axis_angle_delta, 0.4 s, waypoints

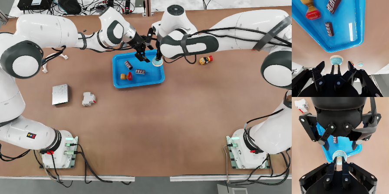R 465 -51 169, 5 19 -98, 97 -24 0, 20. L 480 -8 168, -14 -59 -80, 97 -24 0, 88. Camera -144 -28 1029, 38 5 -92, 0 -100 -6

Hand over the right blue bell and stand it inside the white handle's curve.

right position: 0.1 0.3 -0.1; rotation: 0.85 0.53 0.00 0.4; gripper: 0.0
left position: -0.2 0.1 -0.1; rotation: 0.67 0.65 -0.35 0.2
